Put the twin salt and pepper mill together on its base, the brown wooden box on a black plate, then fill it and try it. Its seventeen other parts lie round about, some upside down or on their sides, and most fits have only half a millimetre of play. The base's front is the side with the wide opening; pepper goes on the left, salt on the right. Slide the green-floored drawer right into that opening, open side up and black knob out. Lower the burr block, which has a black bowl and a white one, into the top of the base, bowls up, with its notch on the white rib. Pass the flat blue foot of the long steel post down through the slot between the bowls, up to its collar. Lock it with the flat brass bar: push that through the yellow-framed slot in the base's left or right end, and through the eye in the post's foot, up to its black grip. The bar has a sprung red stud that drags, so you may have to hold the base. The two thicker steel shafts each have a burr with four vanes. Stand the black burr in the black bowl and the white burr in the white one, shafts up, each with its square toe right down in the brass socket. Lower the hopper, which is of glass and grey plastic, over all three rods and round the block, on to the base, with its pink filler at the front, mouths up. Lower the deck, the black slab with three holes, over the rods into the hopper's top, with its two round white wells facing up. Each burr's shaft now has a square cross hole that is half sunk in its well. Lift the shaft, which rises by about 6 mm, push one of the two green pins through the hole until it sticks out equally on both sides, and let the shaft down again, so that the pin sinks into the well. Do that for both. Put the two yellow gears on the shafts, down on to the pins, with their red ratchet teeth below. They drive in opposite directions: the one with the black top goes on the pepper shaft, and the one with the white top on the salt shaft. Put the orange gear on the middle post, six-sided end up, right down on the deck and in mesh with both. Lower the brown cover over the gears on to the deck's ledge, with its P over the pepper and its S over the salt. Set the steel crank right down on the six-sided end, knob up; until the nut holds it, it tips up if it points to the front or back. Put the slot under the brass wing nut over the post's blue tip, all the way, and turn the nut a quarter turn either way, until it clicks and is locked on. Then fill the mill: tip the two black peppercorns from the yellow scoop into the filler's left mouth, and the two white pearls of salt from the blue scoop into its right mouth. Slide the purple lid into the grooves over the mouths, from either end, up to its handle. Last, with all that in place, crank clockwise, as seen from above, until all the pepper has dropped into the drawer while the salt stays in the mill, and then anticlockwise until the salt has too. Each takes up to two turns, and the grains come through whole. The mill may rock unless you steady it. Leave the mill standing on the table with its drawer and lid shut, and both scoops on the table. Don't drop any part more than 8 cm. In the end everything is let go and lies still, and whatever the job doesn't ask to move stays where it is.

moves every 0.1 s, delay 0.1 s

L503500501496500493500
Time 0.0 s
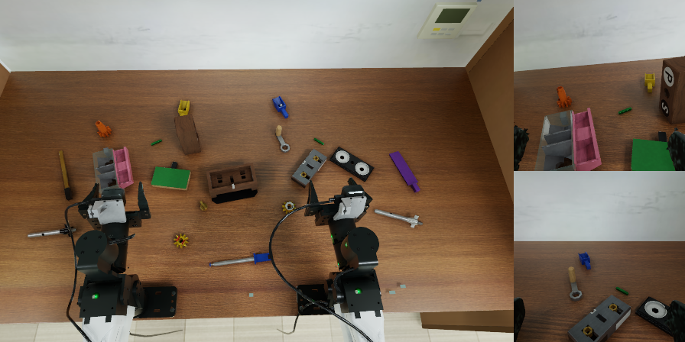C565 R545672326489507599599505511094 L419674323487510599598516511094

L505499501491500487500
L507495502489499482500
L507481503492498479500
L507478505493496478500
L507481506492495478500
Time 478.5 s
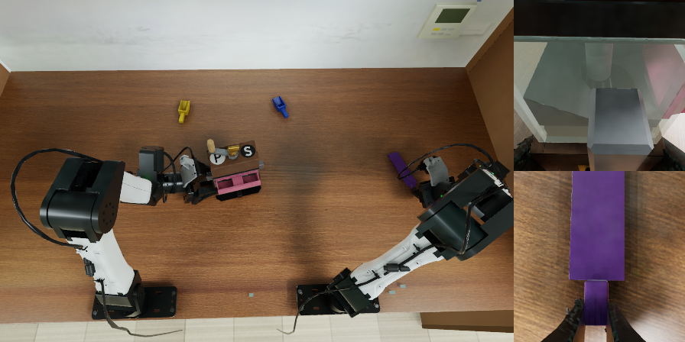C565 R618714338481589542595505531013 L473709342590537523525501403064

R466473511505478495490
R459479510505475497490
R456482508505474499490
R455484507505474499490
R454484507505474499490
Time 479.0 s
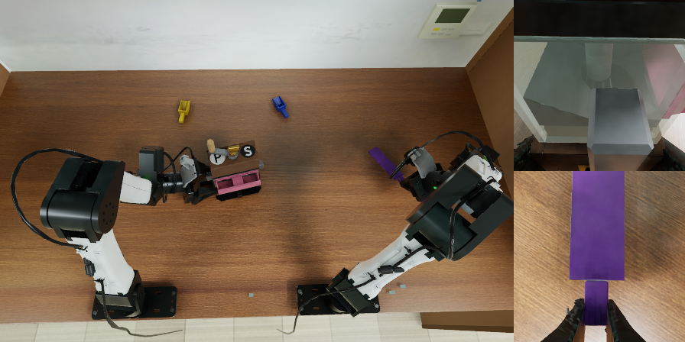C565 R605707341472589536583504555013 L473709342590537523525501403064

R453484506505474500490
R452485505505474501490
R453485505505474501490
R453485505506474501490
R454483506506474501490
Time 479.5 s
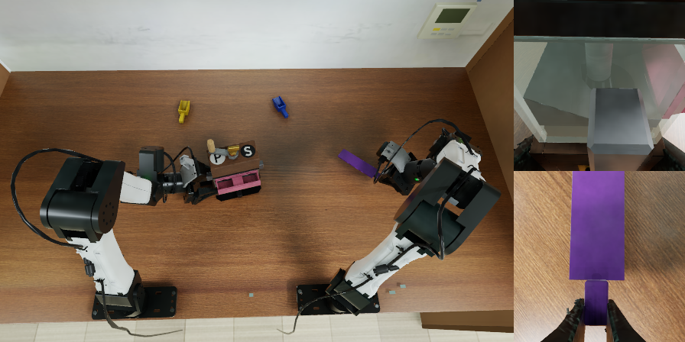C565 R587704343460588525561505579013 L473709342590537523525501403064

R455483506506474501490
R456482507507474501490
R458481509508475500490
R458480509507475500490
R458480509507475501490
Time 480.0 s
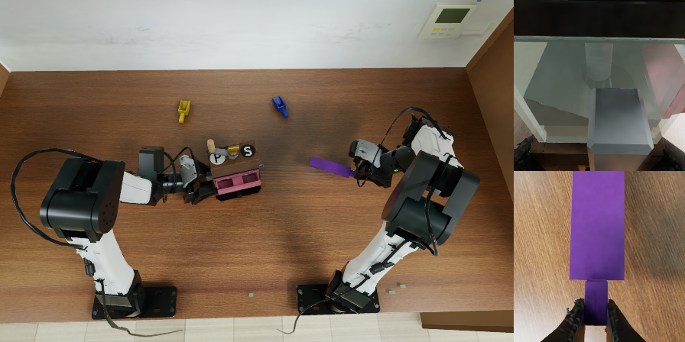C565 R569701344452587510531506595013 L473709342590537523525501403064

R458481508507475501490
R459484507506476501490
R459486506505477502490
R463489505504478502490
R467492504502481502490
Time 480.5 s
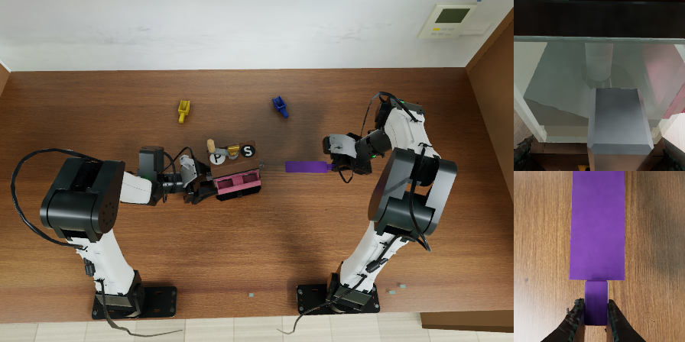C565 R552695347451587498499501600013 L473709342590537523525501403064

R478497502501486502490
R482498501501489502490
R483498500501490502490
R486499500501492501490
R486500499500494501490
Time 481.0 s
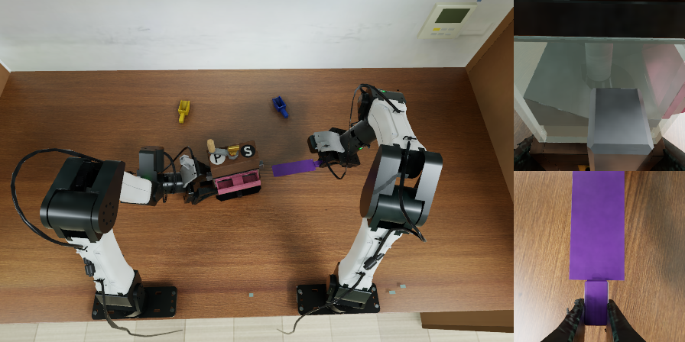C565 R543693348451587491481499598013 L473709342590537523525501403064

R487500498500496501490
R487500497499497501490
R491500497
R491500497
R491500497
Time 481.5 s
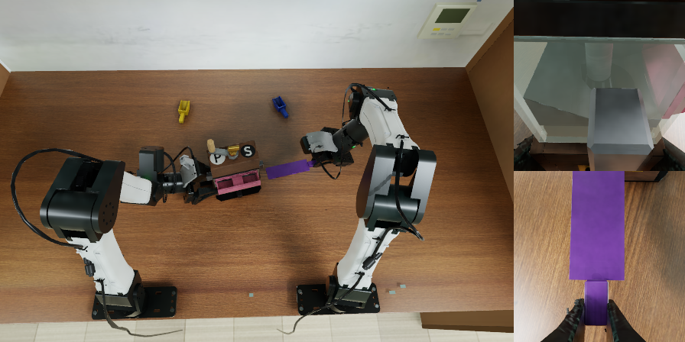C565 R540693348451587489476499597013 L473709342590537523525501403064

R489500496
R489500496
R491500495
R493500495
R495500495
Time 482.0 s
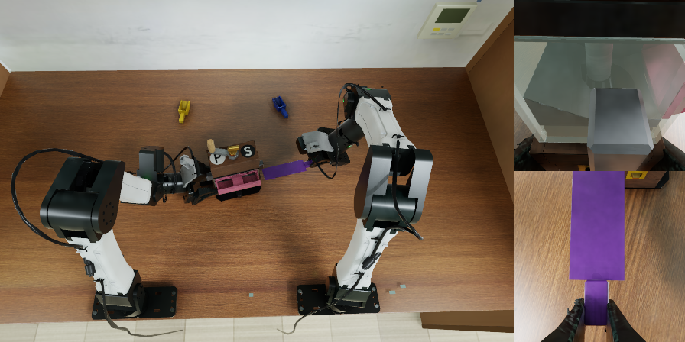C565 R537693348452587488476500597013 L473709342590537523525501403064

R496500494
R496500494
R496499495
R496496498
R497496500
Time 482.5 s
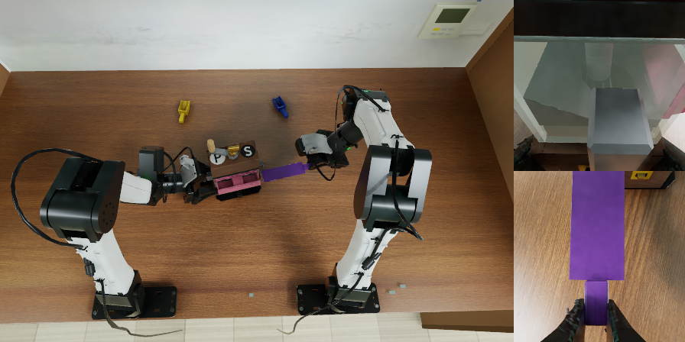C565 R537694346452587487476501597013 L473709342590537523525501403064

R498497500
hold
hold
hold
hold
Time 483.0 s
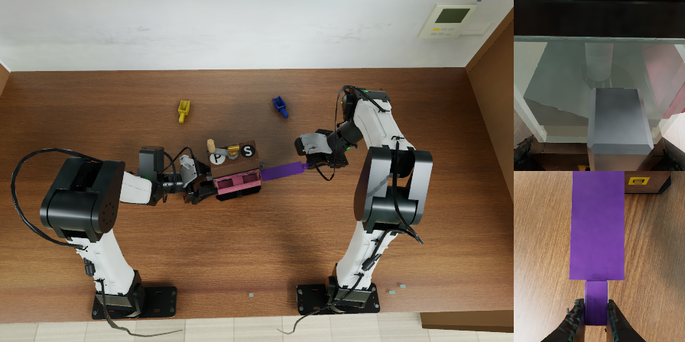C565 R536693346451586488477500597013 L473709342590537523525501403064

R498500500501499501490
R496500500
R496500500
R497499500
R497499499
R496499499
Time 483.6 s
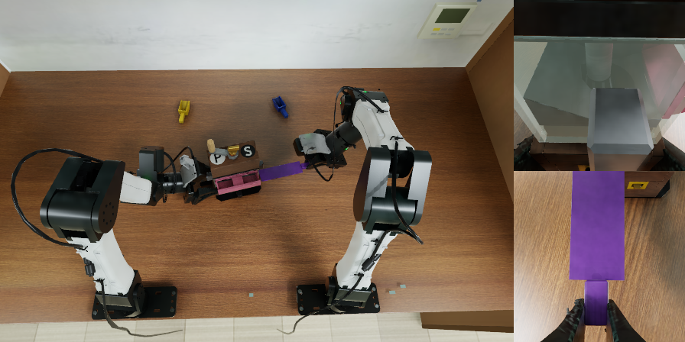C565 R535693346450586488476499597013 L473709342590537523525501403064

R494500499
R494500499
R496500499
hold
hold
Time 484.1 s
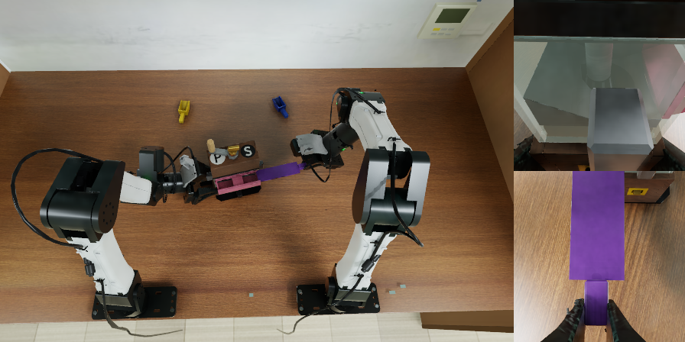C565 R533693346450586488476499597013 L473709342590537523525501403064

hold
R497499499
R494499498
R489499497
R485499497
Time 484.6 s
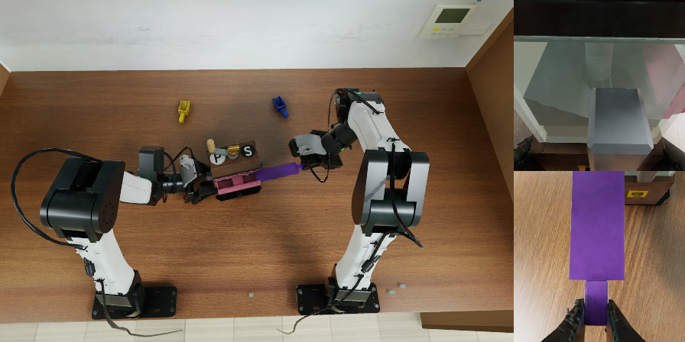C565 R532693346450586488476499597013 L473709342590537523525501403064

R480500495
R476500494
R474500494
R474500494
R474500494
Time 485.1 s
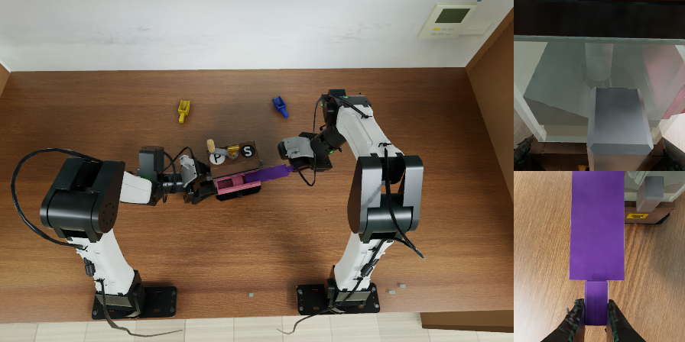C565 R525693344451587489475498597013 L473709342590537523525501403064

R474500493
R473500493
R472500493
R480500495
R482500496
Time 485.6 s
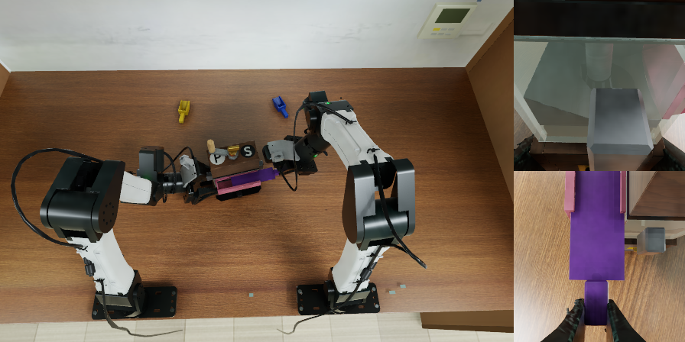C565 R516693341452587489476499597013 L473709342590537523524501403064

R483500496
R483500496
R488500497
R489500498
R490500498
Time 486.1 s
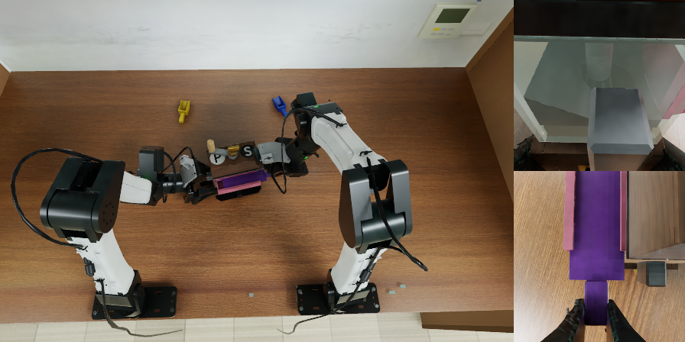C565 R510693340452587489476499597013 L473709342590537523524501403064

R489500497
R488500497
R488500497
R491500498
R494500499
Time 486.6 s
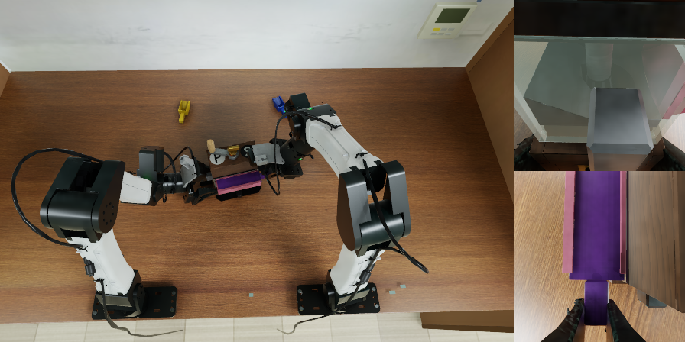C565 R507693339452587489476499597013 L473709342590537523524501403064

R496500499
R497500500
R498500500
R498500500
R498500500
R498500500
R498500500
R498500500
R498500500
R498500500
R498500500
hold
R498500500500499501532
R498500500500499501532
R500501500500500500523
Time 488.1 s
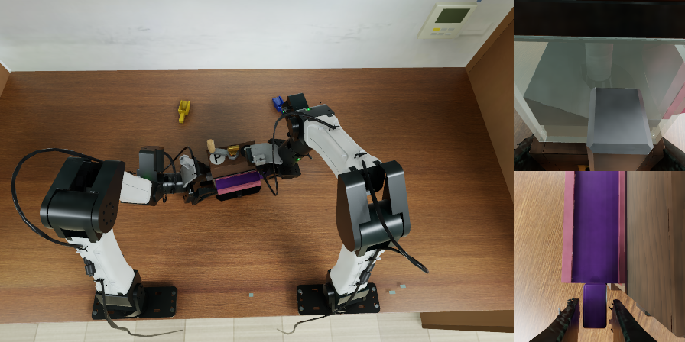C565 R505693339450586489476499597032 L473709342590537523524501403064

R503502500
R503502500
R503502500
R503502500
R503502500
R503502500
R503502500
R503502500
R503501501
R503501501
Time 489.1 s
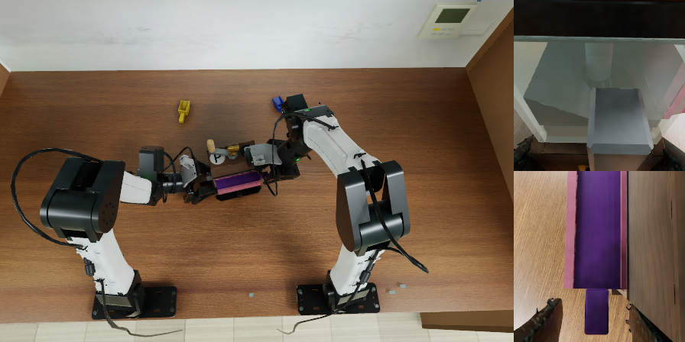C565 R505693339449585488476499597044 L473709342590537523524501403064

R503501501
R503501501
R502500501
hold
hold
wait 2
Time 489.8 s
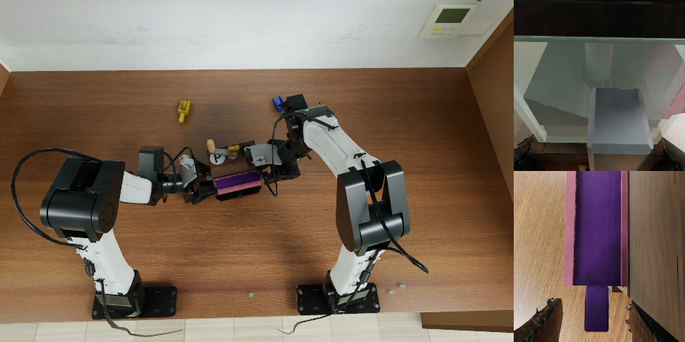C565 R505693339451586489476499597044 L473709342590537523524501403064

R504492501
R509485502500501499500
R514466504501502498500
R519448510504503498500
R519442513507509496500
R518446512509514494500
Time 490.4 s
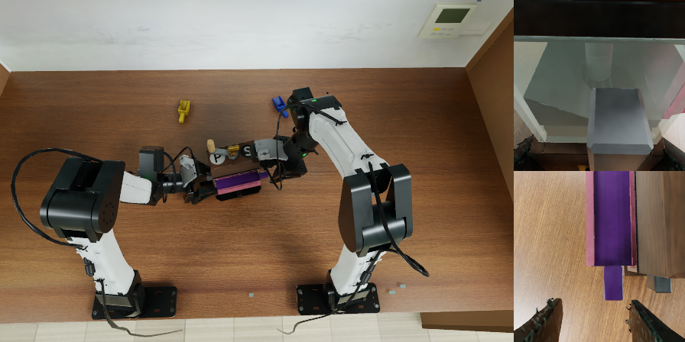C565 R510684337453587486479505598044 L473709342590537523524501403064

R509455508508519493500
R502461508506522493500
R494466508504524495500
R488469507504525497500
R483472506504527499500
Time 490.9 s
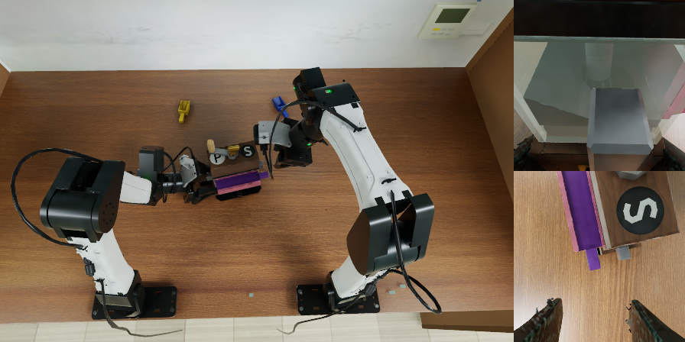C565 R511669340459591503501497600044 L473709342590537523524501403064

R480472509505528501500
R478474508505528503500
R478476508505528505500
R476478507504528506500
R475481504503528508500
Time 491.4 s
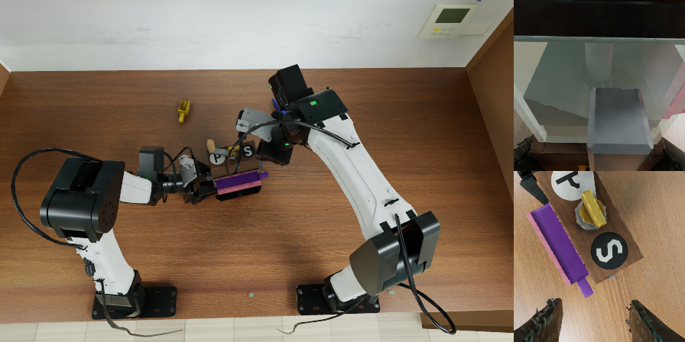C565 R502661342461589521530491595044 L473709342590537523524501403064

R472485503502528509500
R471487502501527510500
R471490502500526511500
R470492502500525511500
R472493502500522510500
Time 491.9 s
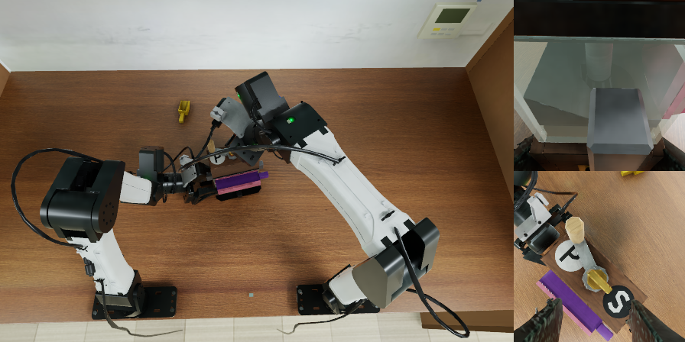C565 R487655343457582537557492582044 L473709342590537523524501403064

R474494502500519509500
R485498504499515506500
R486501506499513505500
R485503508499511504500
R486504506500508503500
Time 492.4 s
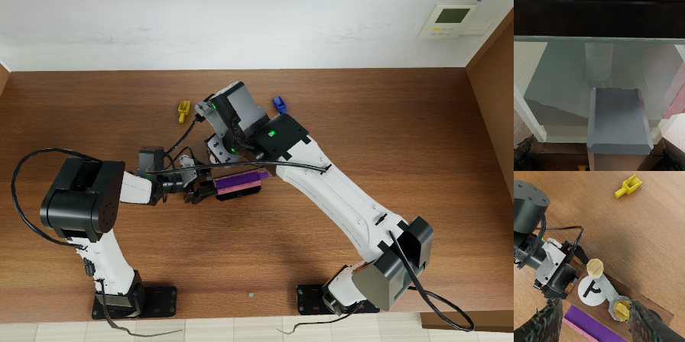C565 R478653342456578546571499571044 L473709342590537523524501403064

R491507507500505502500
R494507508501504501500
R496513506
R497517505499502498500
R496518505
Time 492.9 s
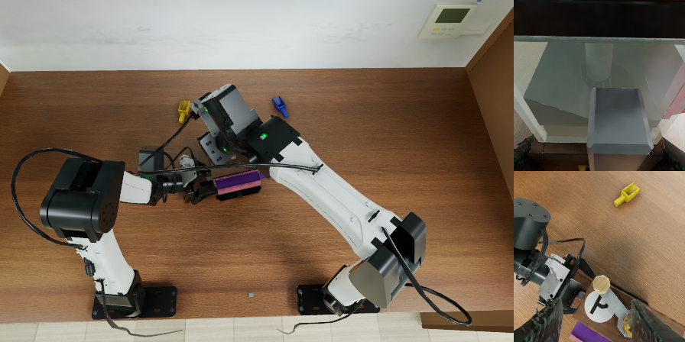C565 R475653344455575548574501567044 L473709342590537523524501403064

R496517505
R496515504
R497512503
R498510503
R498509503
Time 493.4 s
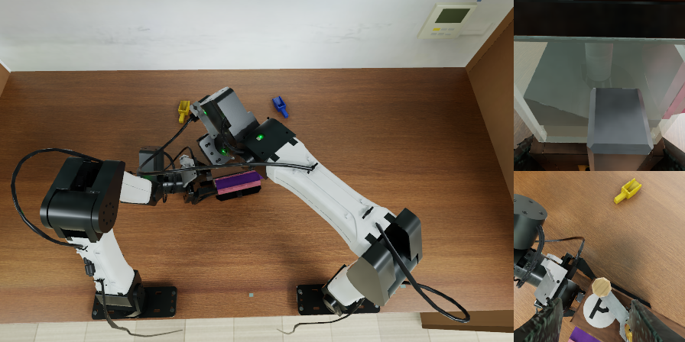C565 R474656345456576548574501567044 L473709342590537523524501403064

R498509502
R498509502
R498508502
R499507502
R500504502
hold
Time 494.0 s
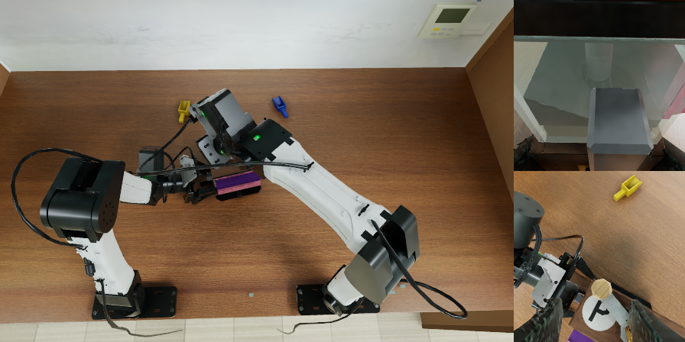C565 R474658345457577548575500566044 L473709342590537523524501403064

hold
hold
R499505503
R498510506
R498515506
R499516506
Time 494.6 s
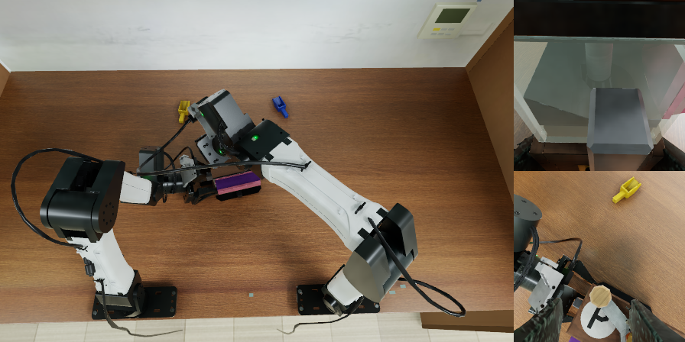C565 R473660346457576549575500566044 L473709342590537523524501403064

R501510503
R500507503
R500506503
R499507504
R500509503
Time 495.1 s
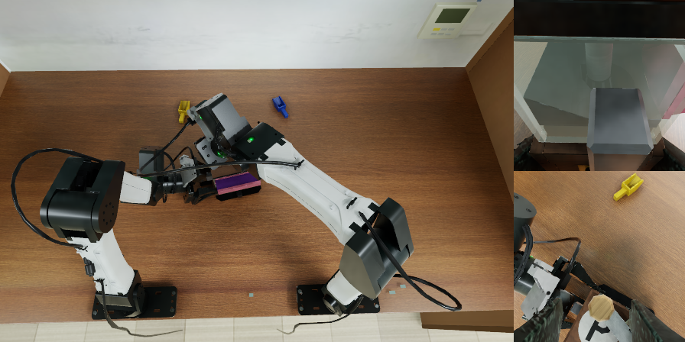C565 R472664347457576548575500566044 L473709342590537523524501403064

R500509504
R500509504
R501506503
R502504502
R502501501
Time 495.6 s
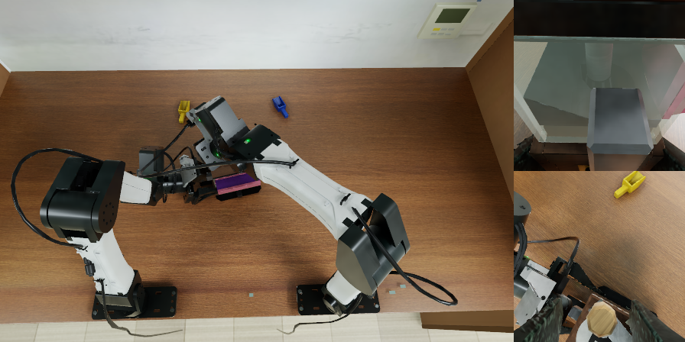C565 R471667348457577548575500566044 L473709342590537523524501403064

R502501502
R502500502
R502500501
R502500501
hold
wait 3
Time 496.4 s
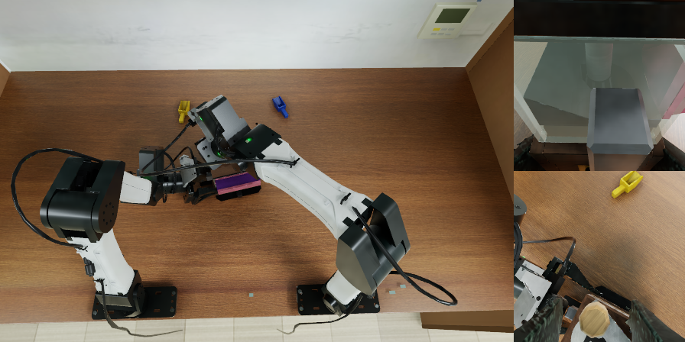C565 R472667349458577549575500566044 L473709342590537523525501403064

R499500499499500500494
R499500499499500500494
R499500500500500500488
R500500500500500500488
R500500500500500500488
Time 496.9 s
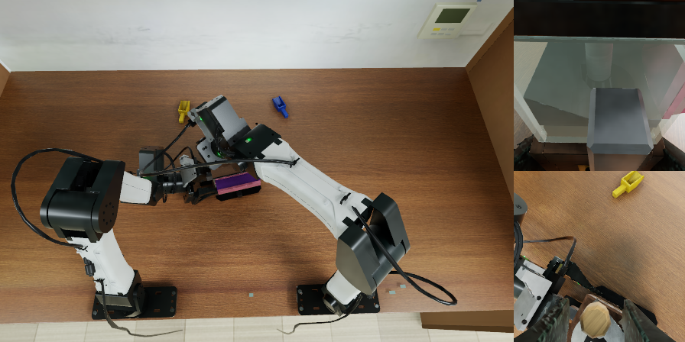C565 R472667349458577548575500566032 L473709342590537523525501403064

R500500500500500500488
R500500500500500500488
R500500500500500500489
R500500500500500500491
R500500500500500500494
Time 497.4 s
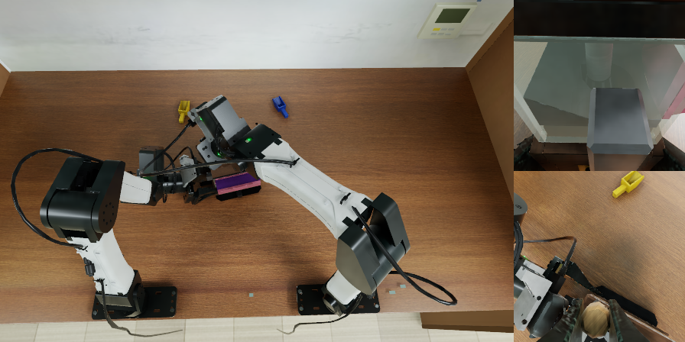C565 R472667349458577548575500566016 L473709342590537523524501403064

R500500500500500500494
R500500500500500500504
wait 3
R502500509
R505499518
R510499525
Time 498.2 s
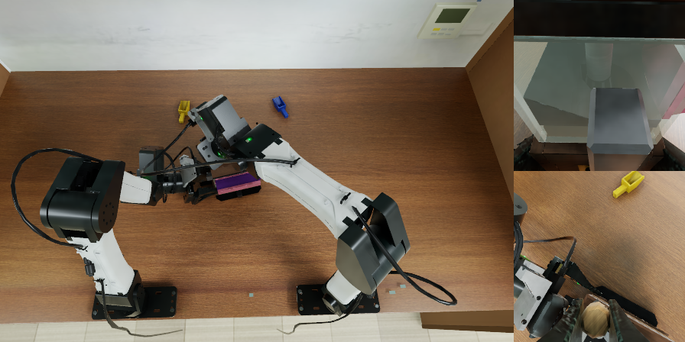C565 R472667350457577548575500566016 L473709342590537523525501403064

R514499527
R519499522
R522499518
R525500512
R526499507
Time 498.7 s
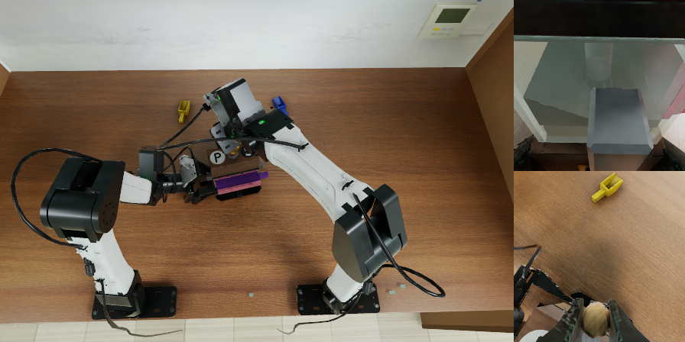C565 R479667359457576548576501565016 L473709342590537523525501403064

R529500502
R534499497
R533500491
R531499486
R526500480
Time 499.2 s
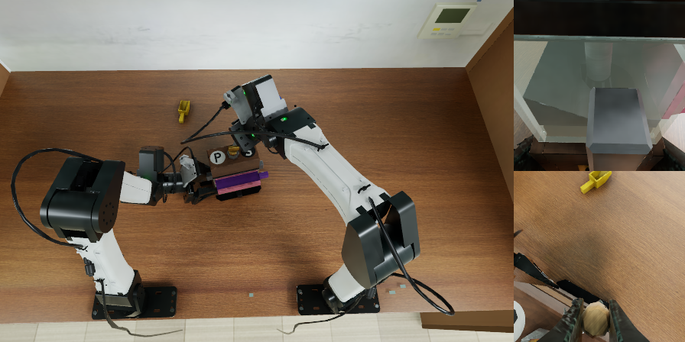C565 R490668359456577547575502566016 L473709342590537523525501403064

R523500476
R517500472
R512500469
R506500467
R501500466
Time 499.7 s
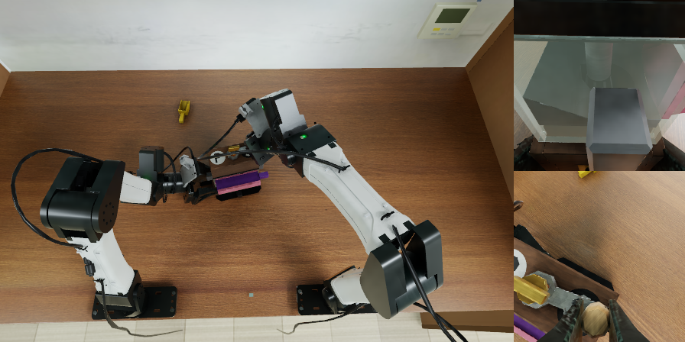C565 R497667351457576548575501566016 L473709342590537523524501403064

R495500467
R491500468
R485500471
R481500473
R476500478
